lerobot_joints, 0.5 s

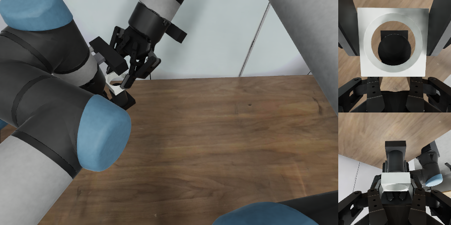R joints -172 -72 68 -57 -52 48, 472 106 377, -46 56 -69, -77 -64 0, 45. L joints -209 -102 109 -102 -92 20, 430 153 298, 6 -7 -100, -76 -65 0, 42. Camera 144 8 756, 51 -2 -86, -4 -100 0
{"right_j1.pos": -171.7, "right_j2.pos": -72.0, "right_j3.pos": 68.1, "right_j4.pos": -57.5, "right_j5.pos": -52.0, "right_j6.pos": 48.2, "right_grip.pos": 53, "left_j1.pos": -209.4, "left_j2.pos": -102.0, "left_j3.pos": 108.7, "left_j4.pos": -101.7, "left_j5.pos": -91.7, "left_j6.pos": 20.3, "left_grip.pos": 49}

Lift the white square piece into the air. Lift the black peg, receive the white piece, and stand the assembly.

{"right_j1.pos": -171.2, "right_j2.pos": -72.7, "right_j3.pos": 69.4, "right_j4.pos": -58.6, "right_j5.pos": -51.8, "right_j6.pos": 48.7, "right_grip.pos": 7, "left_j1.pos": -209.3, "left_j2.pos": -101.9, "left_j3.pos": 108.7, "left_j4.pos": -101.7, "left_j5.pos": -91.7, "left_j6.pos": 20.4, "left_grip.pos": 2}
